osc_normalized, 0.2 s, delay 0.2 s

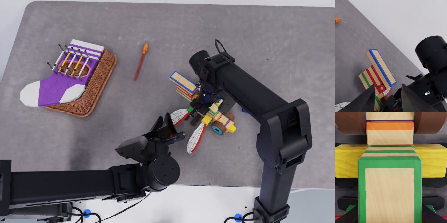R 344 -126 47, -2 2 -100, -79 61 2, 31. L 238 0 192, 97 -14 -18, 3 -70 72, 24. Camera -12 -14 824, 39 1 -92, 3 -100 0

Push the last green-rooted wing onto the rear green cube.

[0.000, 0.000, 0.000, 0.000, 0.000, 0.000, 0.64, 0.000, 0.000, 0.000, 0.000, 0.000, 0.000, 0.44]
